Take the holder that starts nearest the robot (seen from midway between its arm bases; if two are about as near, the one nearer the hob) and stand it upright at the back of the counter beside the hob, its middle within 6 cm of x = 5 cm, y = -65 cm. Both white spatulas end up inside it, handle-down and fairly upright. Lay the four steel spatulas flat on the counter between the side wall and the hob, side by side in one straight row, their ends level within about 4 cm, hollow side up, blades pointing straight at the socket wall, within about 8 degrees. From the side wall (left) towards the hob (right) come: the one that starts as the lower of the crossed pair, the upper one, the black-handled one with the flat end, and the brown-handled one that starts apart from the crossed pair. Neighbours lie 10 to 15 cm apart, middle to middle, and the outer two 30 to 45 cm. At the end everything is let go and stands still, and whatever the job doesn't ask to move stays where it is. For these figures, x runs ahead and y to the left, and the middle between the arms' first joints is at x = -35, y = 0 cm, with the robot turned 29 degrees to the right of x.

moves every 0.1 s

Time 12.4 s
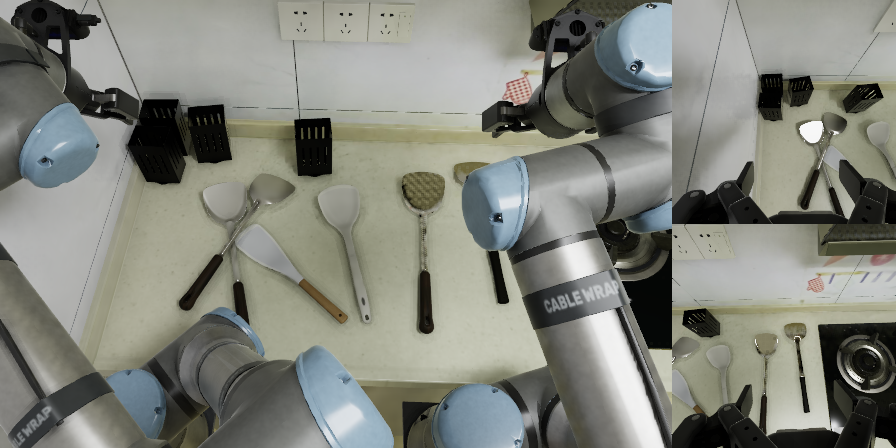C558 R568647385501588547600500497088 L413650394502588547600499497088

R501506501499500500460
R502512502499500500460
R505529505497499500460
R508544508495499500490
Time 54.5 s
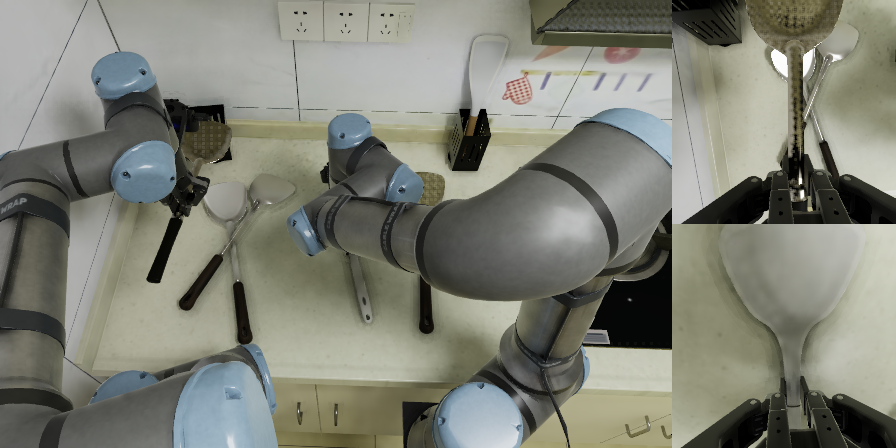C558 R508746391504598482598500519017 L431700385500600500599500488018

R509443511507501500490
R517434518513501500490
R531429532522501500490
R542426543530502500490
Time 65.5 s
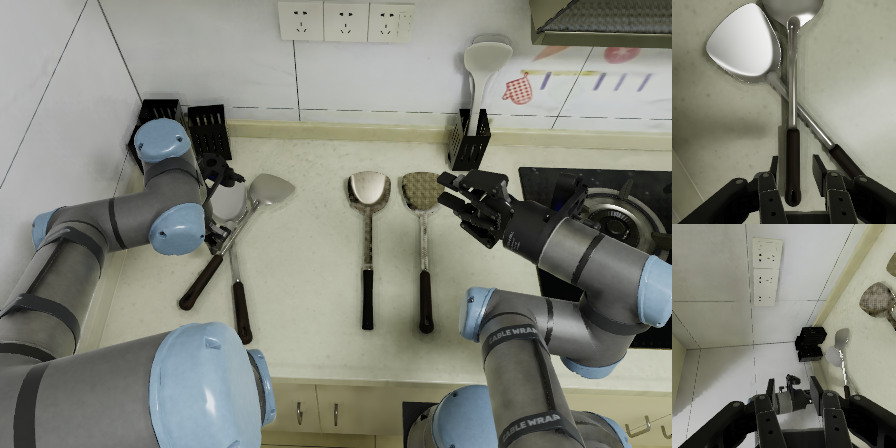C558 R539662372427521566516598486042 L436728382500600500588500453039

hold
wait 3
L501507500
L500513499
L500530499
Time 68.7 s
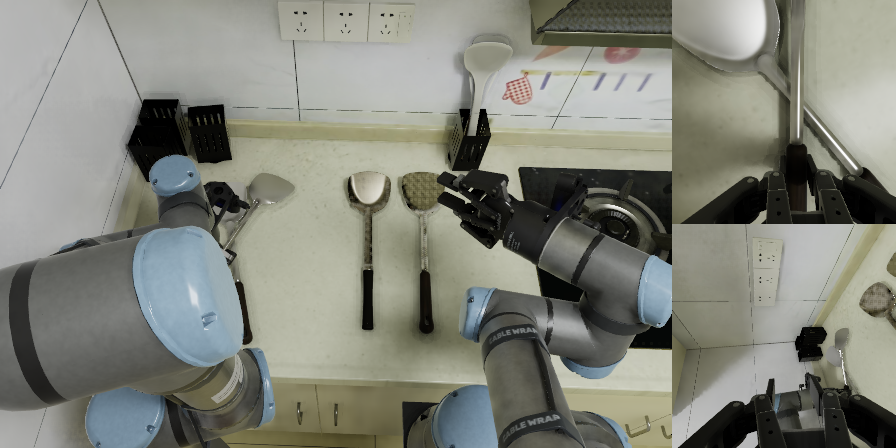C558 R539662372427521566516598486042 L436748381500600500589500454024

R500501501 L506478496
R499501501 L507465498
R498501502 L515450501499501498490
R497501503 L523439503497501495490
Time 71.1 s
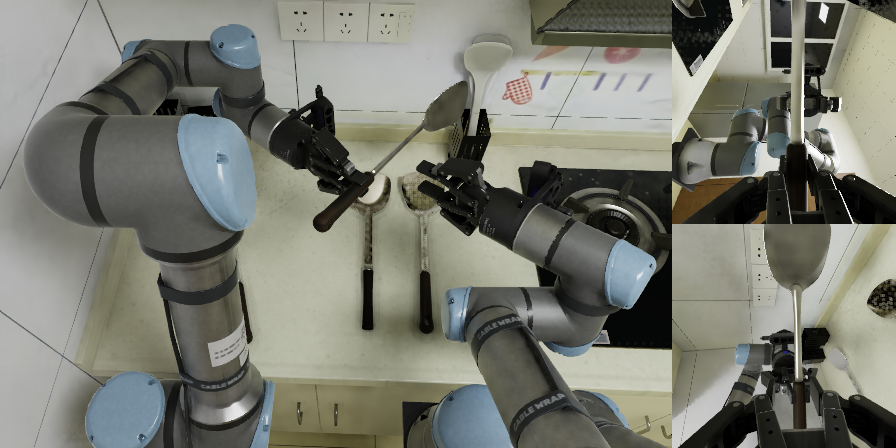C558 R532664379428521566516598486042 L512671378574489434493401508024

L513482502492501488490
L508489501495500493490
L504494501497500497490
L502497500
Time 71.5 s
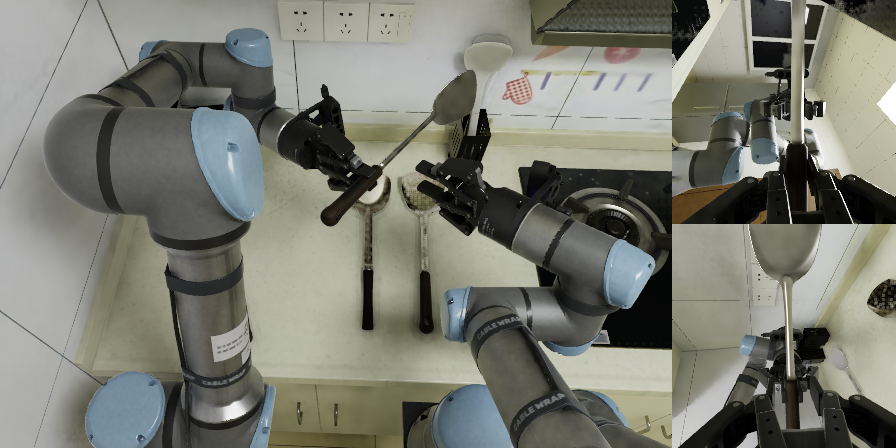C558 R532664379427521566516598486042 L514667378573480434485402514023

hold
hold
hold
hold
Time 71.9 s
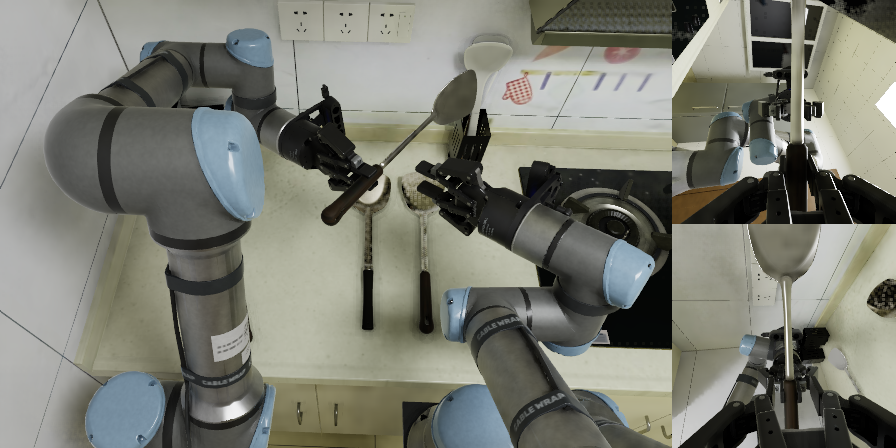C558 R532664379427521566516598486042 L515667378573479435485402514023

hold
R497501504
R493502507
R484505515
R475507522
R468509528
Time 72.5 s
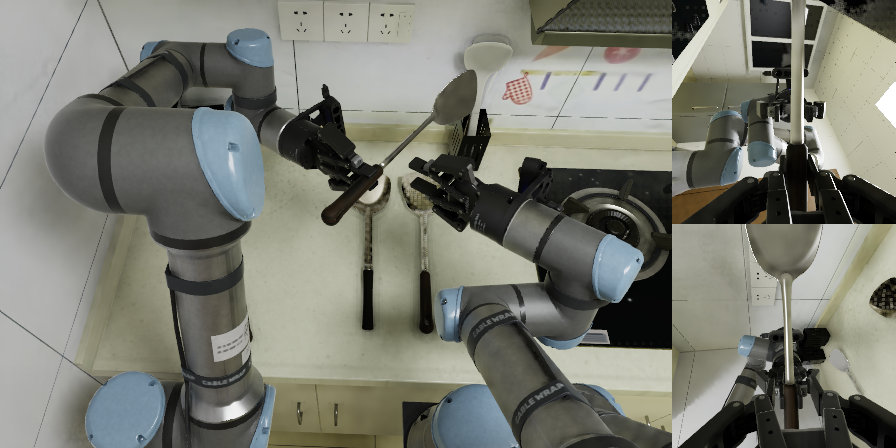C558 R528665382427521566516598486042 L515667378573479435485402514023

R464510532
R468509529
R473507525
R481504517500500500460
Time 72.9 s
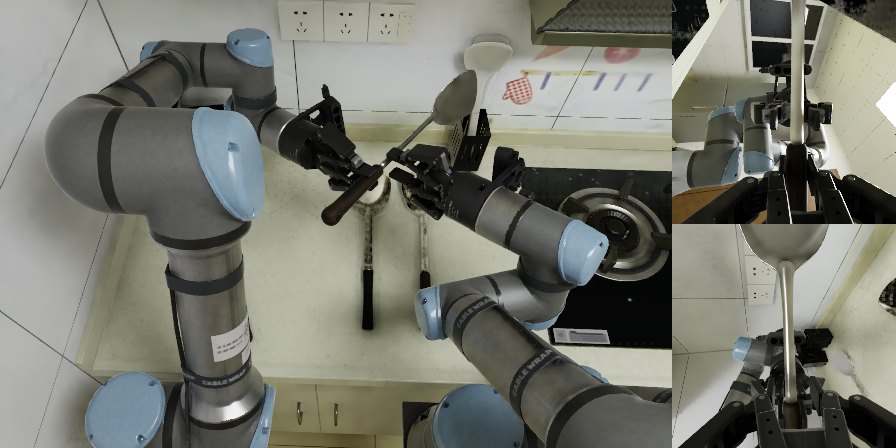C558 R521668389427521566516598486042 L515667378573479435485402514023

R488502510500500500460
R493500506500500500460
R497500503
R498499502500500500472
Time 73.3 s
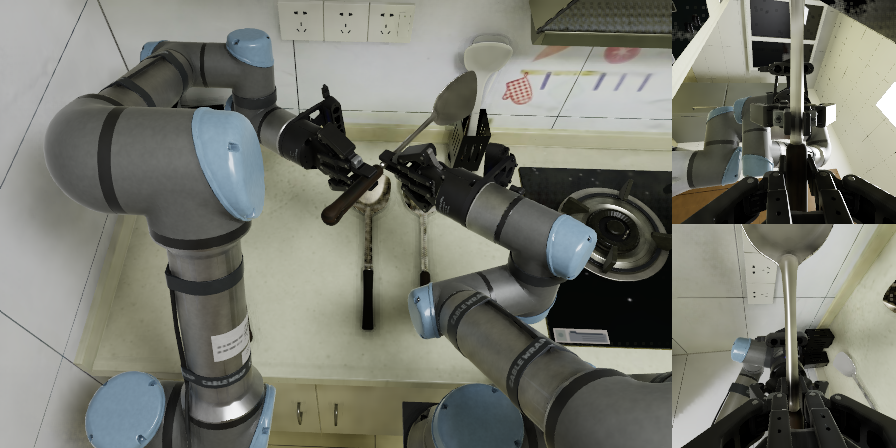C558 R519668390428521566516598486014 L515667378573479435485402514024

R499500501500500500486
R500500501500500500486
R500499500500500500486
hold
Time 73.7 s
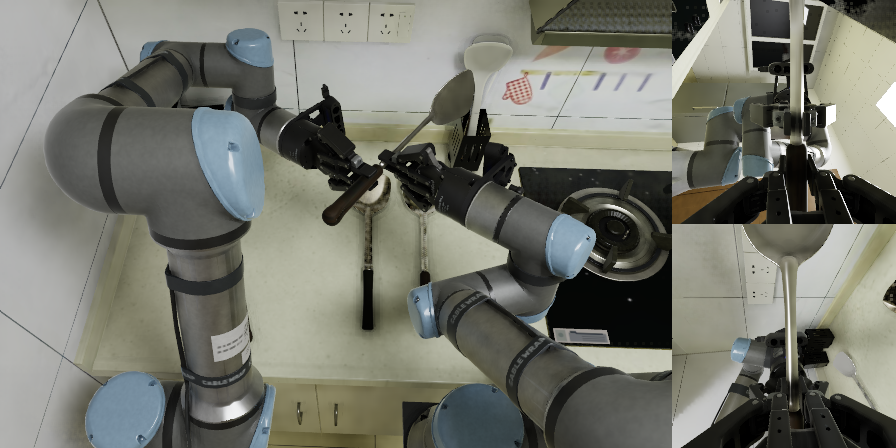C558 R519668391427521565516598486014 L515667378573479435485402514024

hold
hold
hold
hold
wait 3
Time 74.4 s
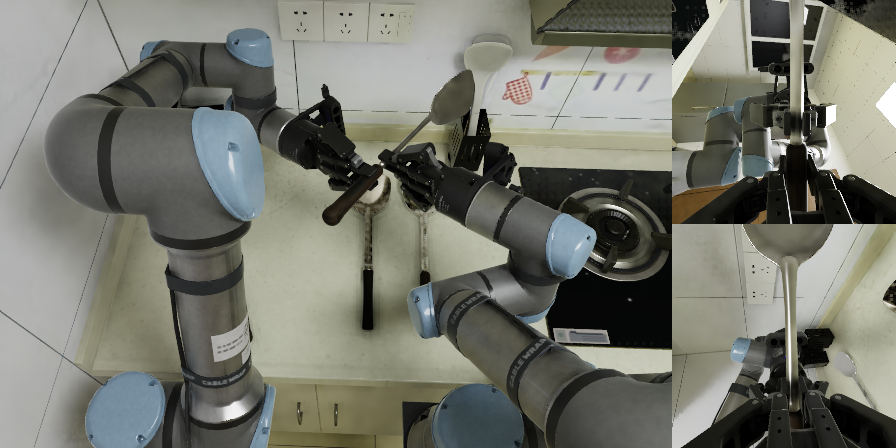C558 R519668391427521565516598486014 L515667378573479435485402514024

L500501501501500500521
L499501501501500500521
L498501502501500500521
L497502503500500500521
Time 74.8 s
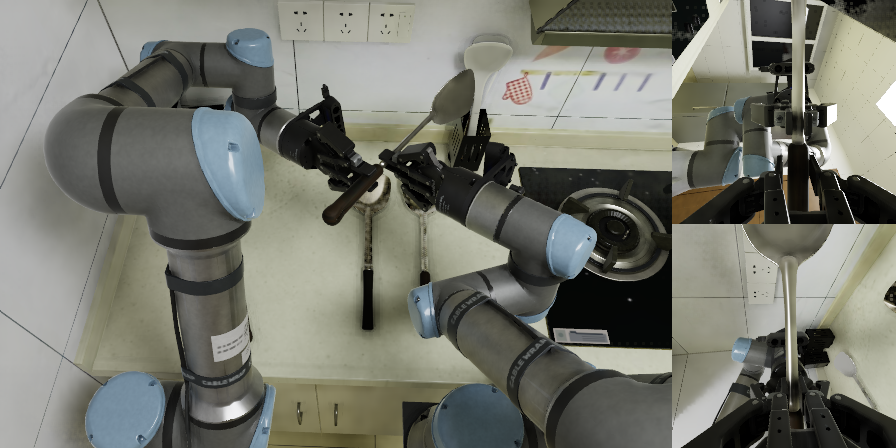C558 R519668391427521566516598486014 L515667378573480434485402514030

R511499490 L485508514501499502515
R523497479499500499490 L473516524501498505500
R518514478495495489490 L473533520504494516500
R509531480491491479490 L477548512507490526500
